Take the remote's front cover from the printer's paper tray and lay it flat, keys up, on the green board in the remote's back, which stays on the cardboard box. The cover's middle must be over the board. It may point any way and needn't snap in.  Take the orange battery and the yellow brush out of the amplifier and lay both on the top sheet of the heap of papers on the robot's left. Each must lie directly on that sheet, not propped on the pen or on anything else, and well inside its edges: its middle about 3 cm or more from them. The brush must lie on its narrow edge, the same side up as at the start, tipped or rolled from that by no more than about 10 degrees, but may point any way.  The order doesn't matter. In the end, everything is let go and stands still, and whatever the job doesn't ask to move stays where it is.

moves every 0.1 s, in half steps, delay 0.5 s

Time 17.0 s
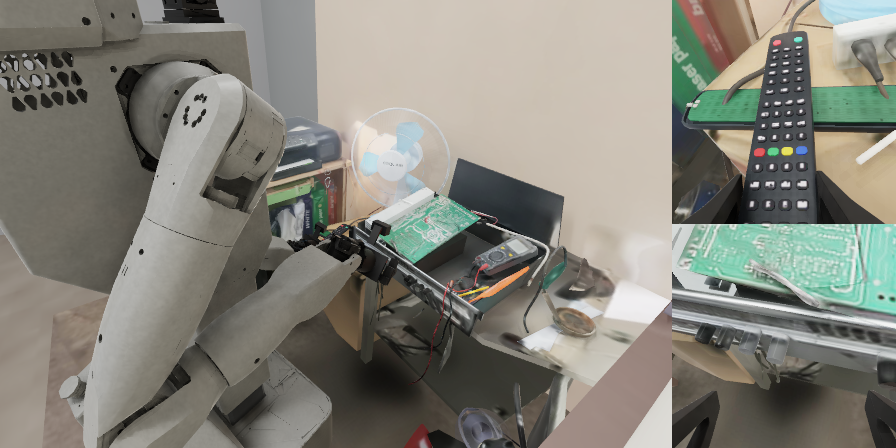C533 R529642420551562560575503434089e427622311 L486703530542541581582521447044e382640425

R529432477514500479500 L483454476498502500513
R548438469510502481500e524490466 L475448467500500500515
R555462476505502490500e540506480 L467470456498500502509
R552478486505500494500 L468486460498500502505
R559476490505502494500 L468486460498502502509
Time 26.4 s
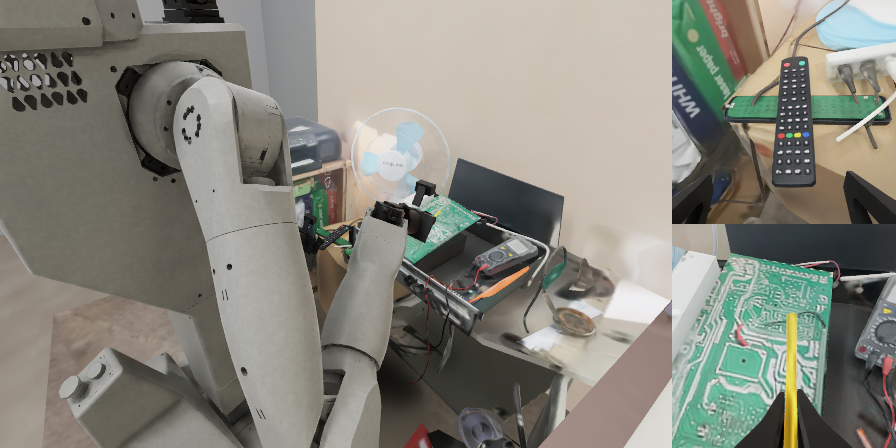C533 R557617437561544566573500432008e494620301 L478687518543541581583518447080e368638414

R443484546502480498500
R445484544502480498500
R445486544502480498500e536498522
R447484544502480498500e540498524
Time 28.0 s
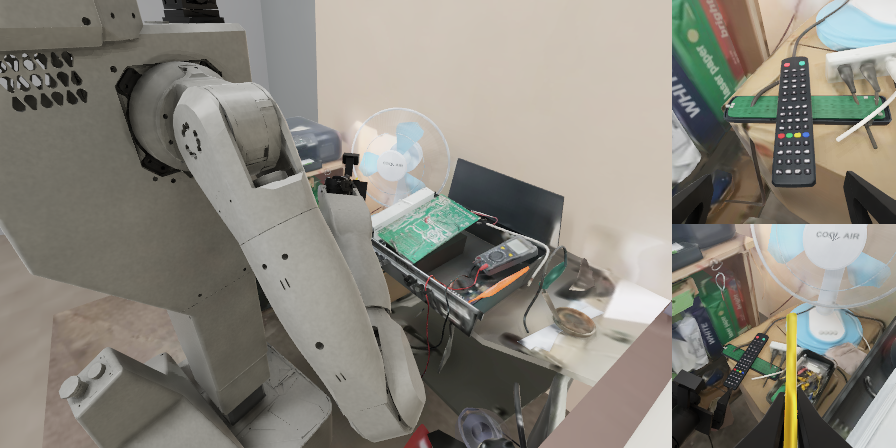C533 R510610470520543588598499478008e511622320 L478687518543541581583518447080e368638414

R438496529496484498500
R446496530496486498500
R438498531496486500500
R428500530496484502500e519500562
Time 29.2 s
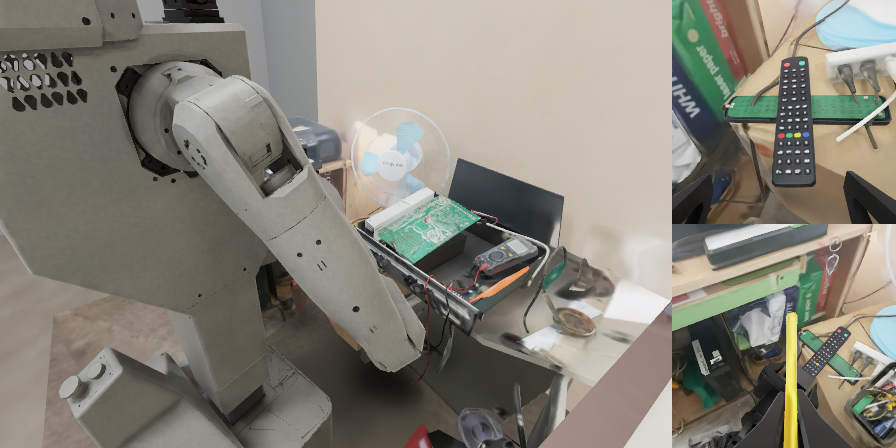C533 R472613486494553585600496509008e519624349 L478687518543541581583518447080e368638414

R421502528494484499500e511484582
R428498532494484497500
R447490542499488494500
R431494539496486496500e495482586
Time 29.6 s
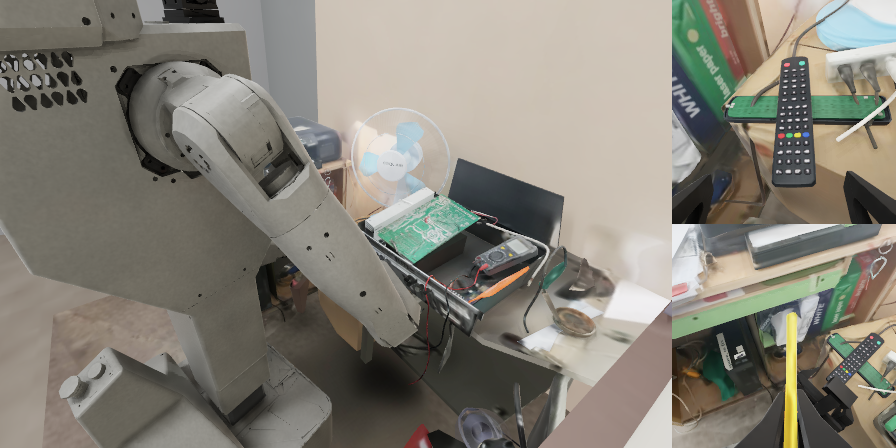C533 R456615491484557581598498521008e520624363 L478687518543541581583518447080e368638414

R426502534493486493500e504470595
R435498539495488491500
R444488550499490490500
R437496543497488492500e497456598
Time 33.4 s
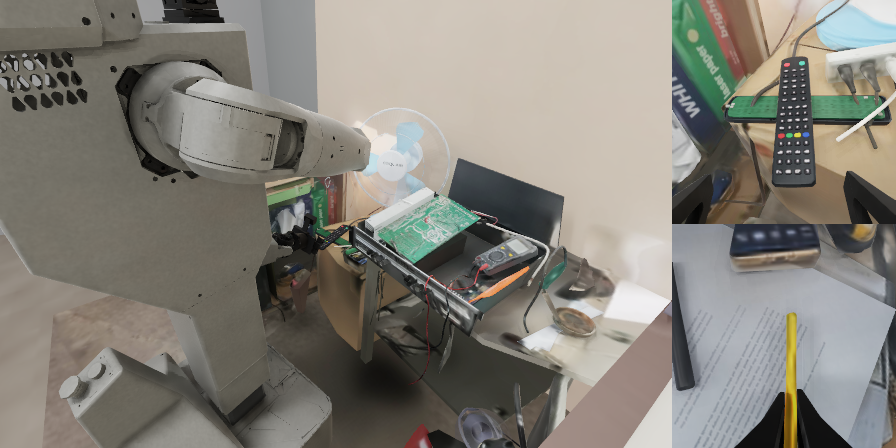C533 R394623524474578556580485558008e505577444 L478687518543541581583518447080e368638414

R498512500
R500512502
R498512502
R498512502
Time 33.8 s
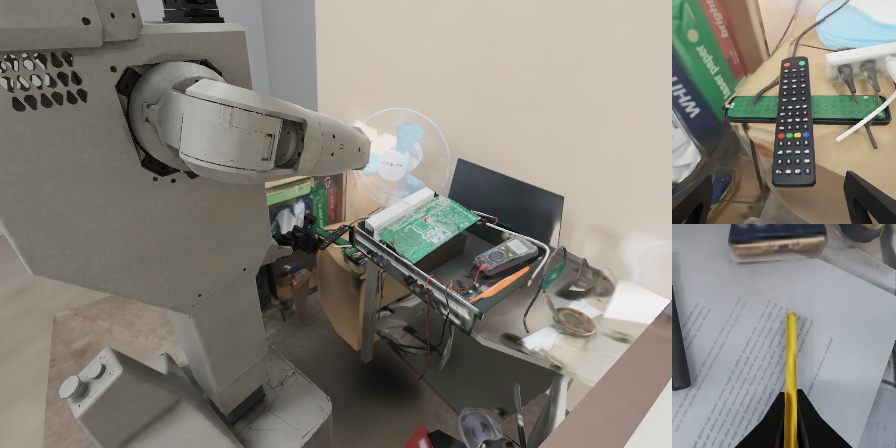C533 R395625524474578556580485558008e505576444 L478687518543541581583518447080e368638414

R498514500e495522491
R500500500
R500500500500500500500
hold
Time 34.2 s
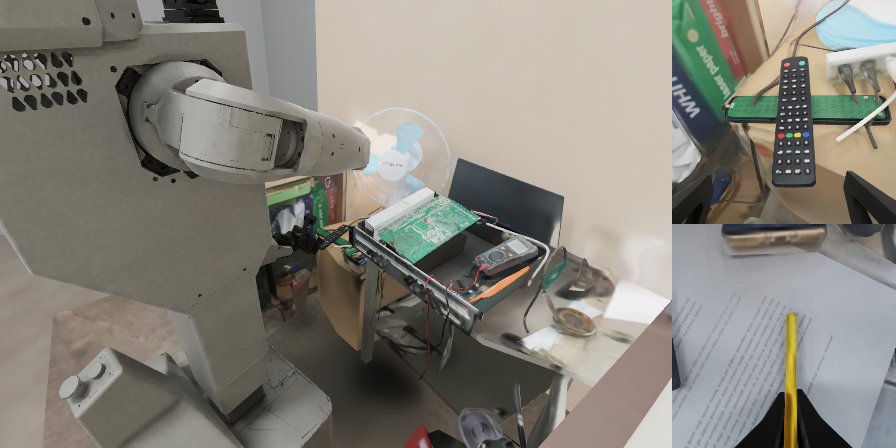C533 R395627525474578557580484558007e505577444 L478687518543541581583518447080e368638414

hold
hold
R502502500500500498518
R500502500500500500518
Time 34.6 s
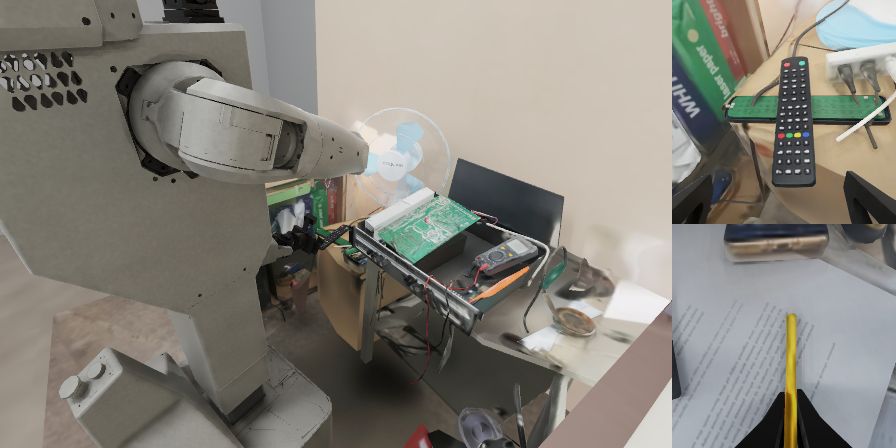C533 R394627525473578557580484558007e504579443 L478687518543541581583518447080e368638414

R500500500500500500513
hold
hold
hold
hold
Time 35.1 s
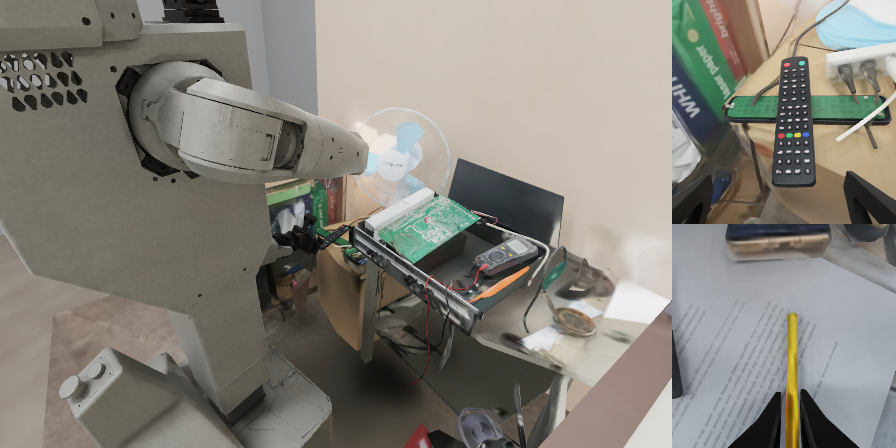C533 R394628525474578557580484558022e504579443 L478687518543541581583518447080e368638414

R500484500502500502500
R500468500504498502500
R525450495509504507519
R547436489513510509519
R572462484511516509511
R583494479509518509500
R579506478507516509500
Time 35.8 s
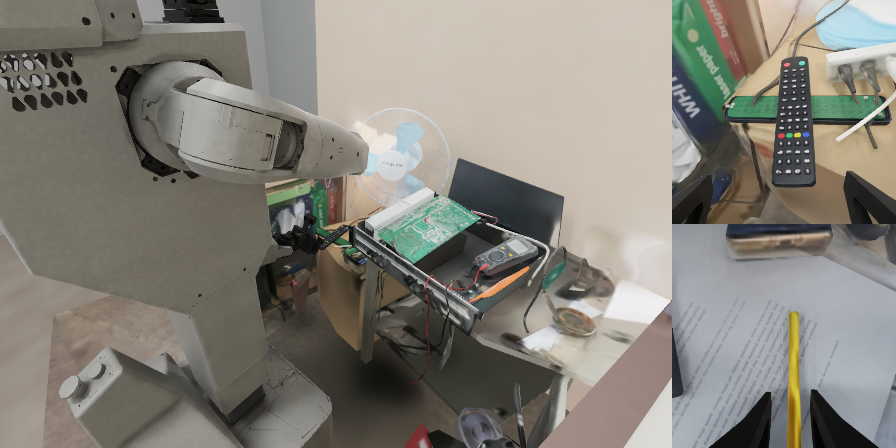C533 R394624524472576558580484558027e507579442 L478687518543541581583518447080e368638414

R577510474505516509500
R575504474507518509500e546550429
R571502476507518509500e540556426
R572508472505518511500
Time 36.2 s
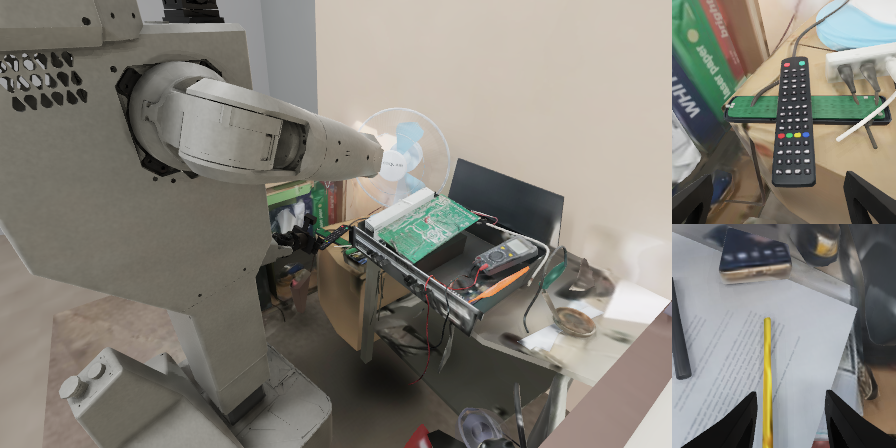C533 R404615522473569567585485550041e515580437 L478687518543541581583518447080e368638414

R572512470505516509500
R575504476507516509500e535544421
R577502478507518509500e527552414
R575506472507518511500
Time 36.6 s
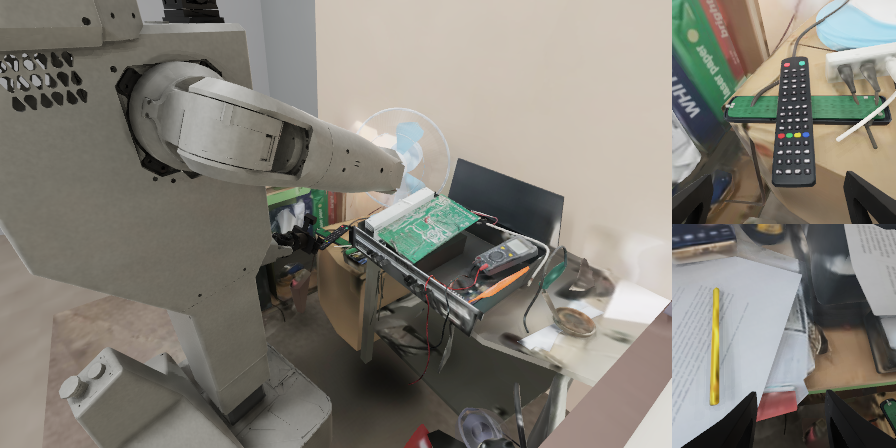C533 R419616517477563574592489538041e526587424 L478687518543541581583518447080e368638414

R568518463503516508500
R573508472505516507500e519538418
R575498476507518507500e514542413
R573502472507518507500
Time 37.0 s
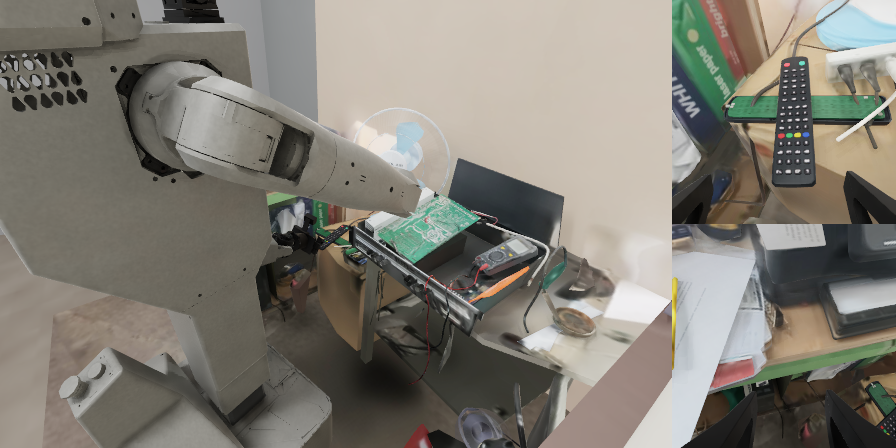C533 R432613515482557580596491528041e532593411 L478687518543541581583518447080e368638414

R567518461502516504500
R574506468504518502500e508526422
R573494474506518503500e500530424
R572498470504518502500
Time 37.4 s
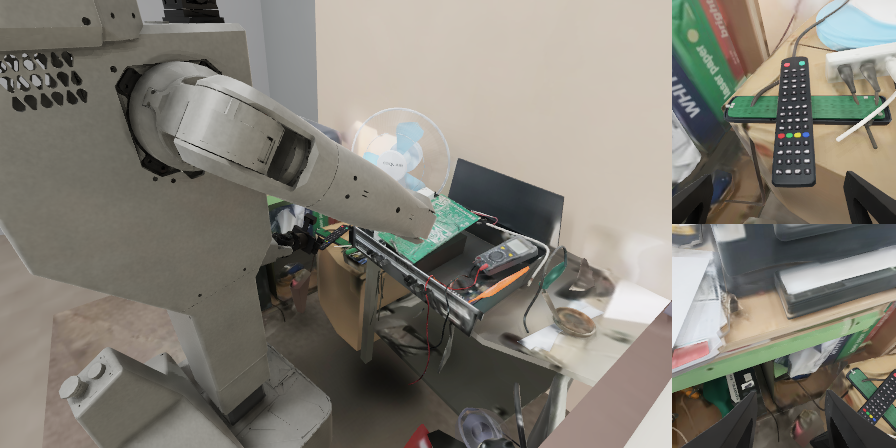C533 R448613509489551585599496516041e537600395 L478687518543541581583518447080e368638414

R565512461500516500500
R568500467502516498500e496522429
R572494472504518498500e488528426
R572500468504518500500
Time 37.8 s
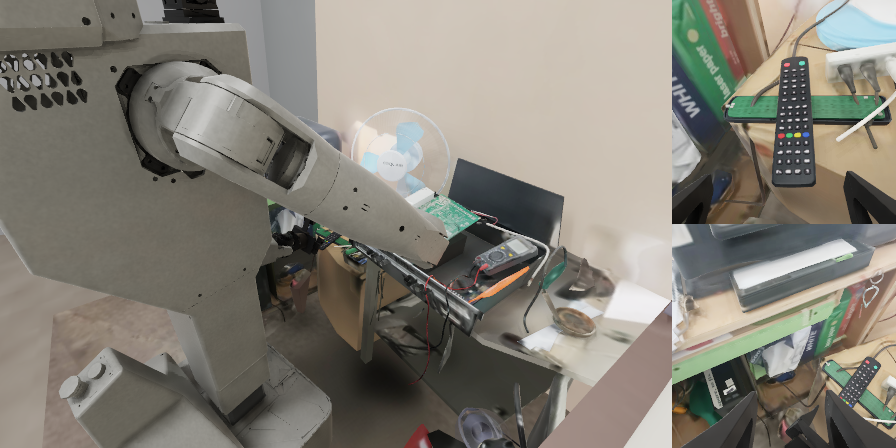C533 R460612505497547588600498505041e539604383 L478687518543541581583518447080e368638414

R559514460500516502500
R570504465500518500500e488518430
R574494470504518498500e477524431
R570496467504518498500e477524431
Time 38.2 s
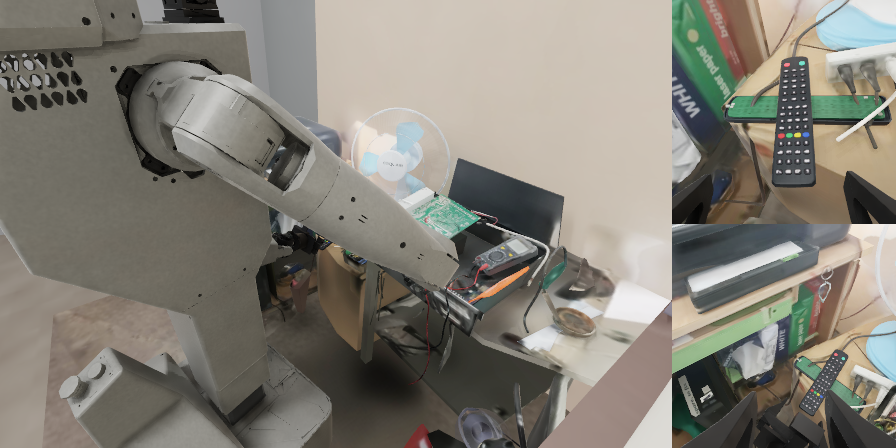C533 R474610500507544589600497493041e540607371 L478687518543541581583518447080e368638414

R557516460498514502500
R564510463500516502500
R570498469504516498500e480512442
R574490470504518496500e470520442
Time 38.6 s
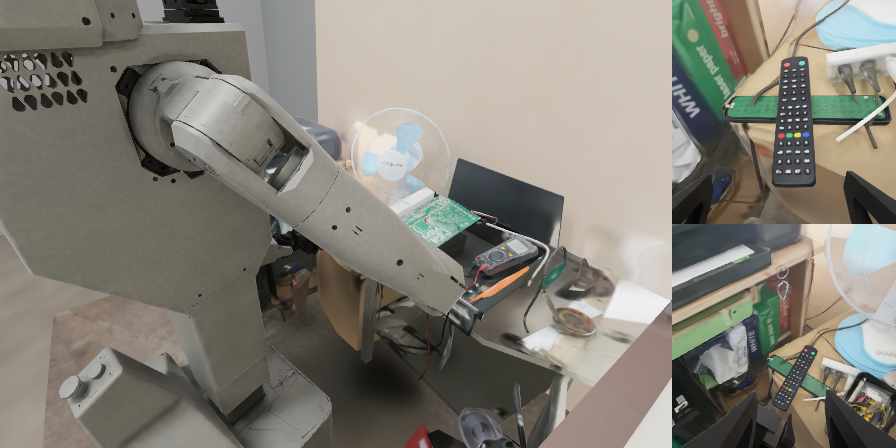C533 R489608493520541589598497480041e538610357 L478687518543541581583518447080e368638414

R566504465502518500500e464522442
R551518461500514504500
R558510462500516500500
R568500463502518498500e473510449
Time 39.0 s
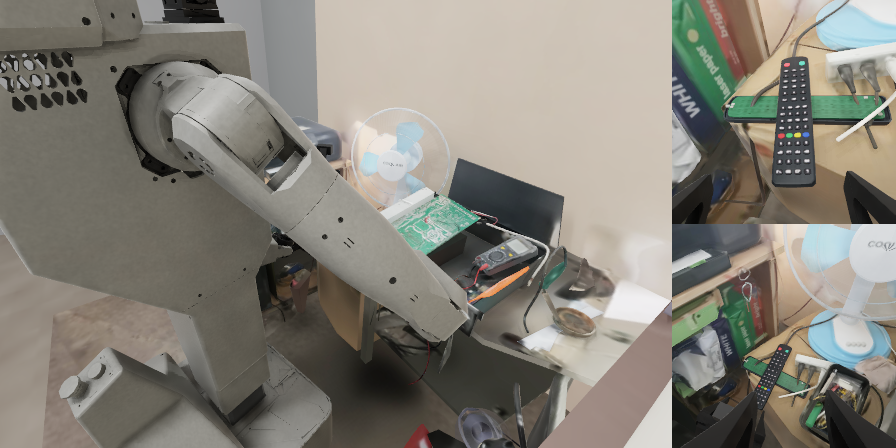C533 R500609487527540587596498471041e536612347 L478687518543541581583518447080e368638414

R568494465504518498500e459520451
R557510454502518502500e452524444
R542530446497516506500
R544522448498516502500
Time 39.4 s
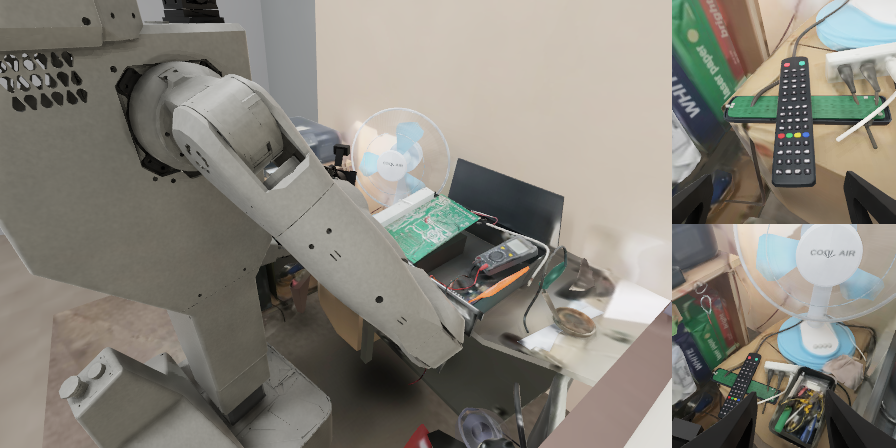C533 R514608480539538584591498459041e531614337 L478687518543541581583518447080e368638414

R550514447498518500500e453514451
R556508444500520498500e437524449
R545518439500520502500e425528448
R531536435497518506500e428522444
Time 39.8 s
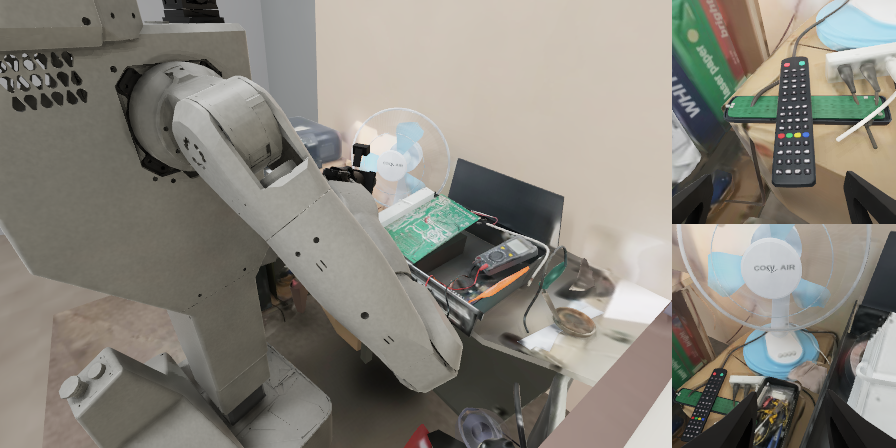C533 R526609472548537579586500448041e526615328 L478687518543541581583518447080e368638414

R542530432498520504500
R545520439498518502500
R542520444498516502500e431518464
R548514443498518500500e414528473
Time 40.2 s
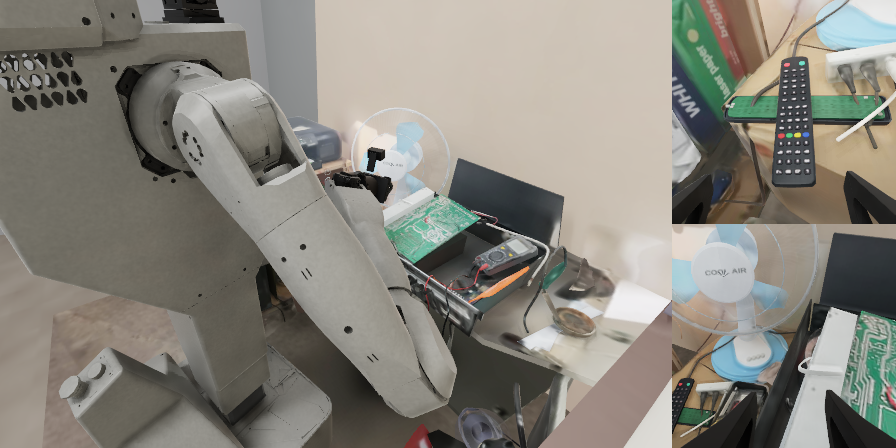C533 R536608465558535574579499439041e521616321 L478687518543541581583518447080e368638414

R543520440500522502500e408532476
R526538443497516508500
R534528445497514506500
R548516443498516502500e429518488
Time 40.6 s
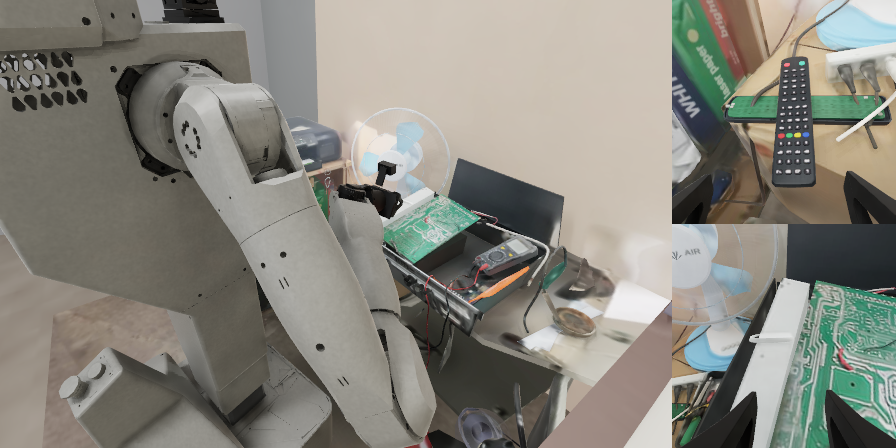C533 R548610451568534565569498428041e508619312 L478687518543541581583518447080e368638414

R548520447498514502500e418524497
R544534446495512508500e418524499
R534548445493508513500
R535544454491502513500
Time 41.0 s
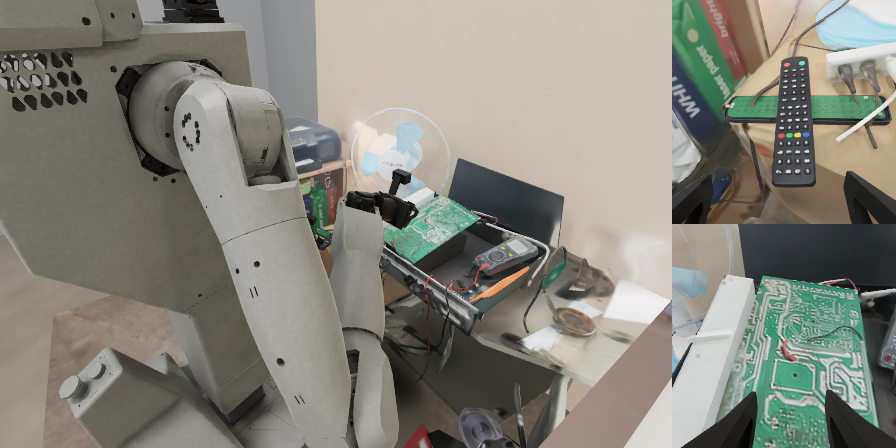C533 R554615442573538557562500422041e497623308 L478687518543541581583518447080e368638414

R545540453489500511500e488492483
R543542456489496513500e494492483
R539550460488496517500
R532560461486494521500
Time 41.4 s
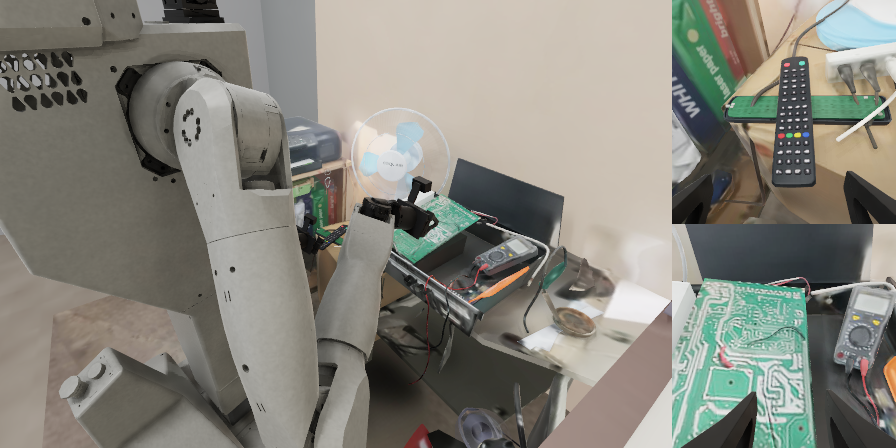C533 R563618432576541551556500417041e489624306 L478687518543541581583518447080e368638414

R532554465484492518500
R529548473484492518500e555464472
R518546484484492518500e563462475
R515540488484492514500
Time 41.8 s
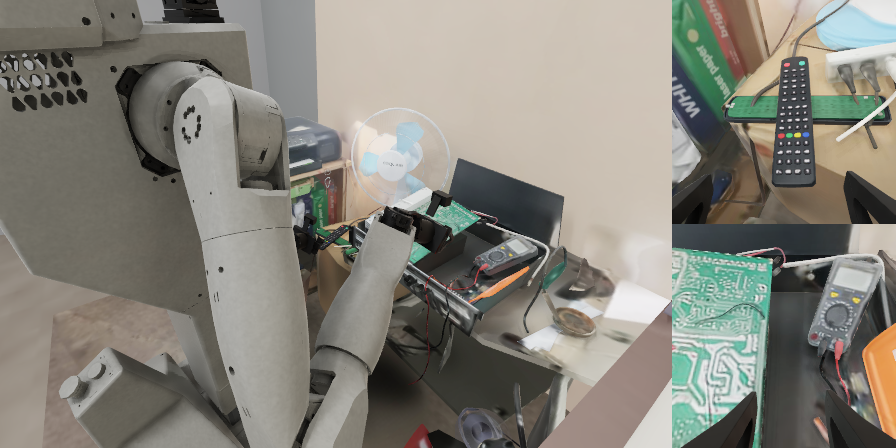C533 R572625424571550549557499418041e488622302 L478687518543541581583518447080e368638414

R513520491491496507500
R506516497495498508500e548468485
R502520498493496509500e559456478
R509518495491494507500e562454481
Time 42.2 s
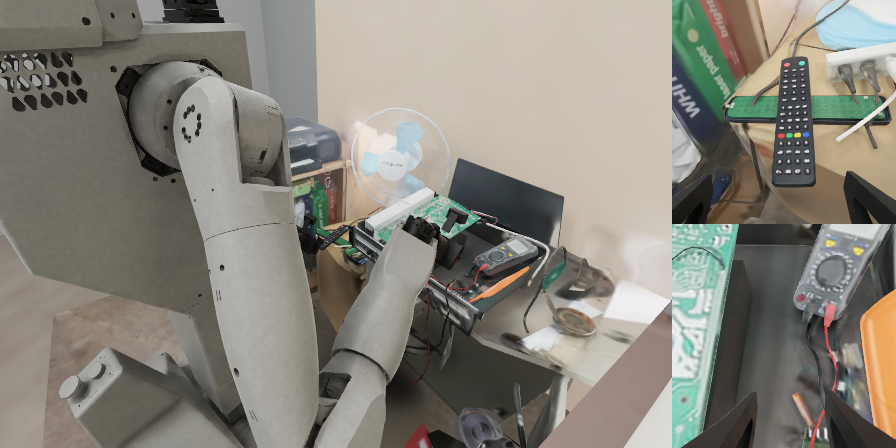C533 R576637419559566547562500422041e494618299 L478687518543541581583518447080e368638414

R519508492492498503500
R512508497494498503500
R502514502495498506500e545466491
R500518500495498508500e554454486
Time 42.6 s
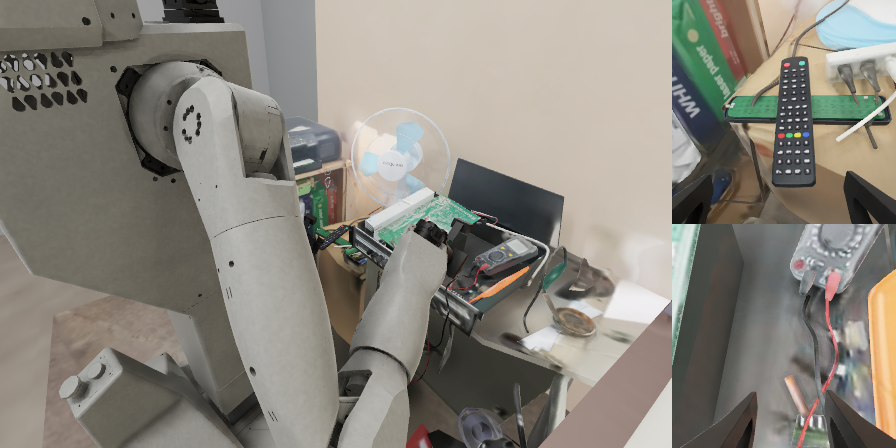C533 R576643418551574545565500424041e503612296 L478687518543541581583518447080e368638414

R509510493494498503500e554452486
R521494494
R510494499
hold
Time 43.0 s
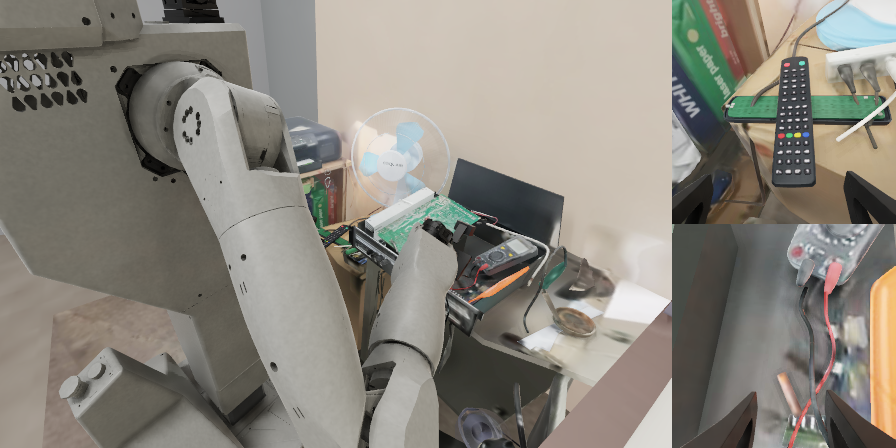C533 R577645417548576543566500425041e510607294 L478687518543541581583518447080e368638414

hold
hold
hold
R500506502500500502500
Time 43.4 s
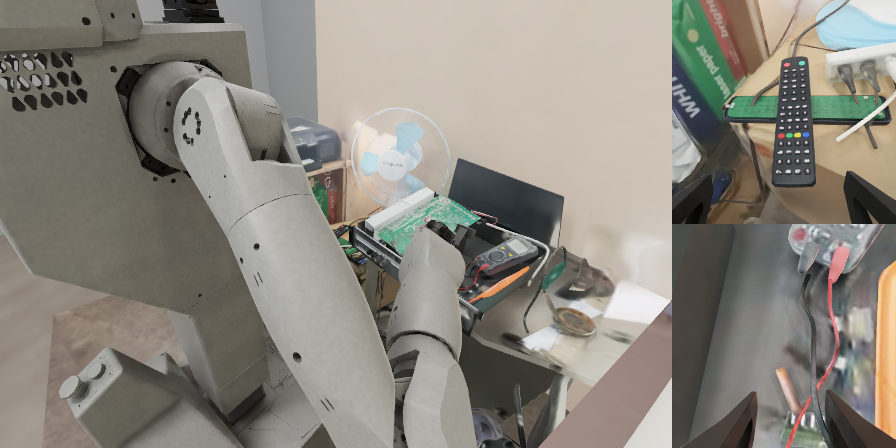C533 R579646416547578541567498426041e516601292 L478687518543541581583518447080e368638414

R502512502498500504500
R502516502e530478501
R504512502498500504500e536470498
R508502497
R518496498496500498500
R510506501496500500500e526482505
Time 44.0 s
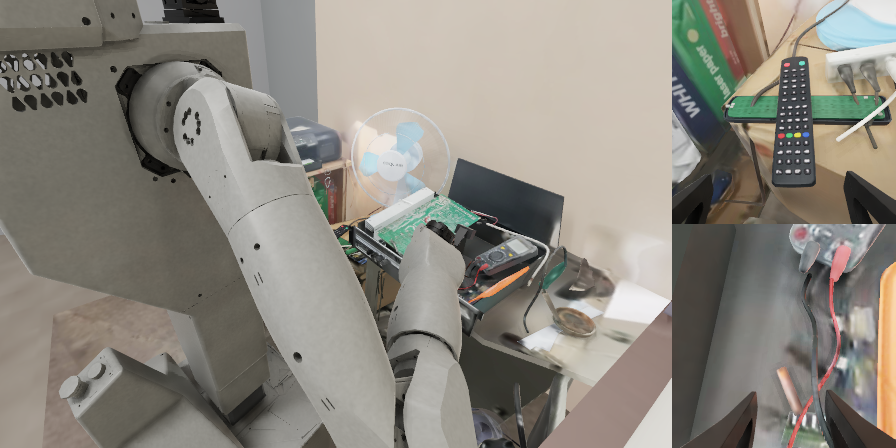C533 R578649417546579541567500425041e518600292 L478687518543541581583518447080e368638414

R506512503496500502500e528478505
R508510501496498504500
R518496500
R510502503
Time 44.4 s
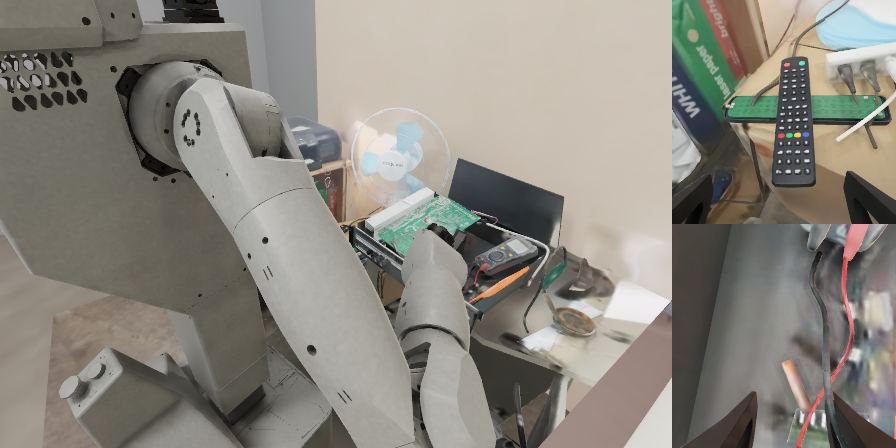C533 R578651417544581539567500425041e522597293 L478687518543541581583518447080e368638414

R504510500498500502500e522484504
R502516500496500504500e525482507
R510506501496500502500
R518494502
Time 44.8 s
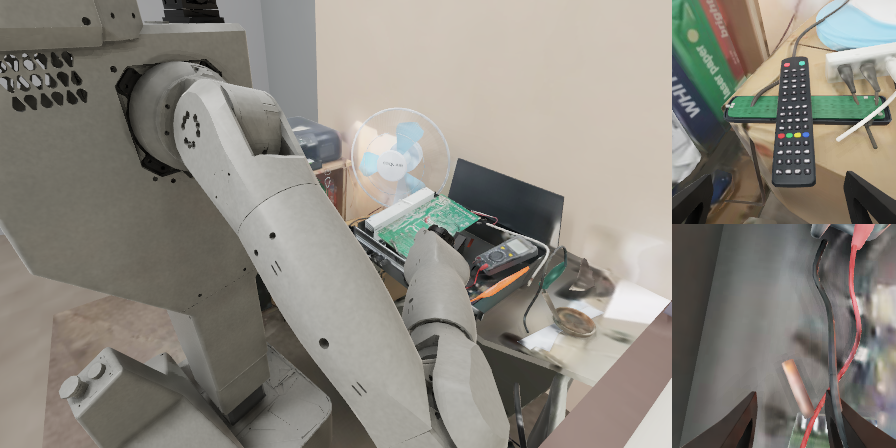C533 R579653417542582538567500426041e524596294 L478687518543541581583518447080e368638414

R510504501498500500500
R504510500498500504500e519486506
R504512502e523484509
R500500500500500500500
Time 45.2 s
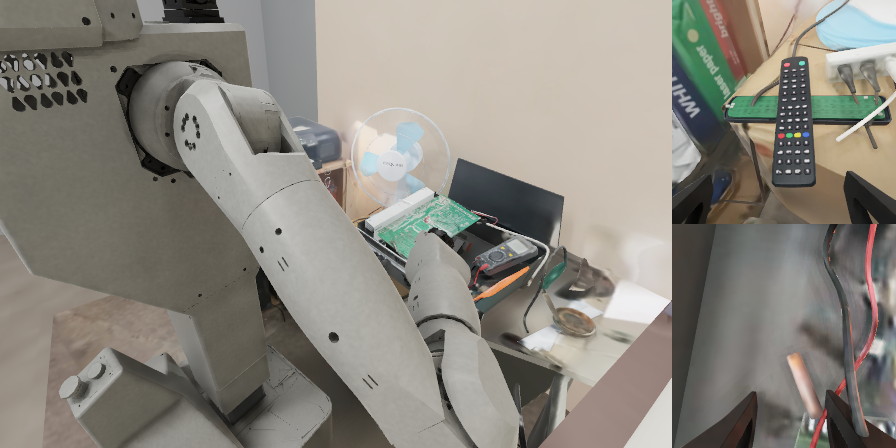C533 R577657417539585536567500426041e526594295 L478687518543541581583518447080e368638414

R500500500
R504496500
hold
hold
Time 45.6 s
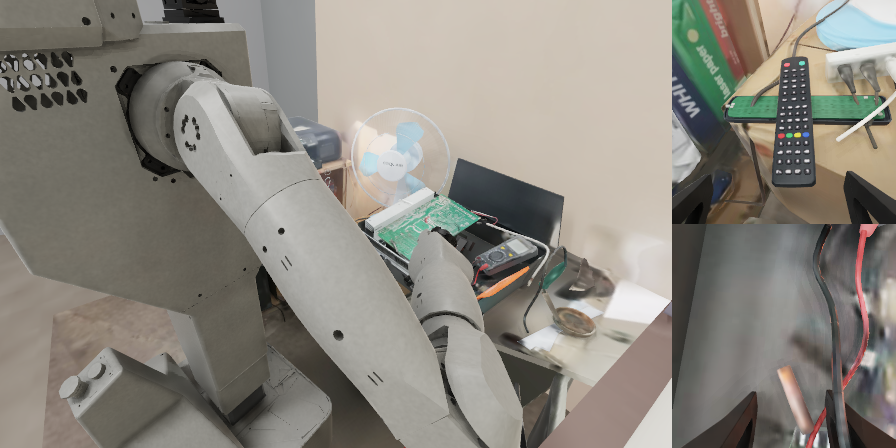C533 R579657418539585535567500425041e528593296 L478687518543541581583518447080e368638414

Re488514501
Re488514501
hold
R496504498
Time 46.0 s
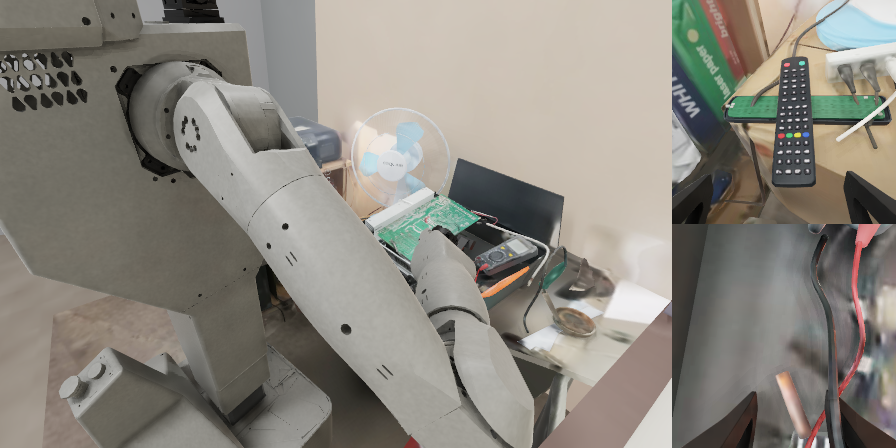C533 R579657418540585535567500426041e529593296 L478687518543541581583518447080e368638414

hold
hold
hold
hold
R502500500502500500495
